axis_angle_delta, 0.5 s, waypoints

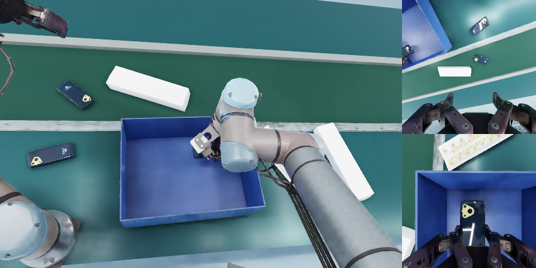R 381 -73 111, 0 0 -100, -92 -38 0, 58. L 375 366 430, 51 0 -86, -1 100 0, 87. Camera 22 -3 862, 47 -2 -88, 26 -95 16

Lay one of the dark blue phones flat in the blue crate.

right position: 0.0 0.0 -4.1; rotation: 0.12 0.52 0.84 0.1; gripper: 1.8
